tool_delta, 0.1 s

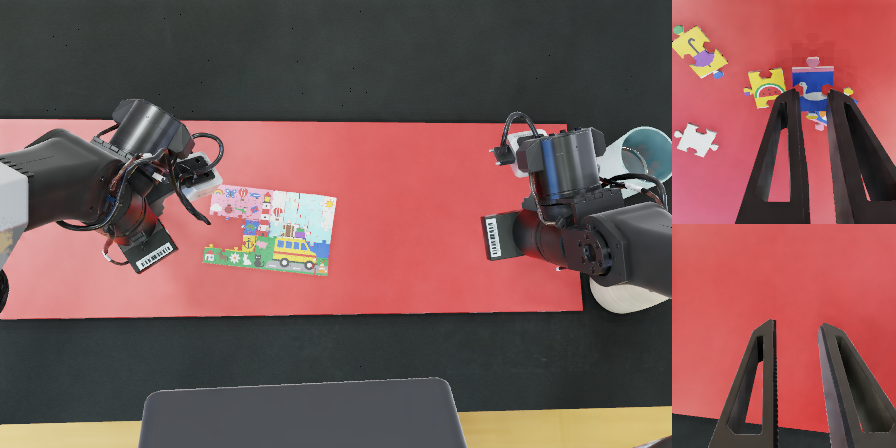R 265 770 155, -5 97 25, 98 -1 20, 20. L -155 813 148, 1 100 2, 56 1 -83, 13. Camera 852, 8 98 19, 100 -8 0

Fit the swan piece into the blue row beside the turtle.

R500500500500500500499 L539526505500499449498
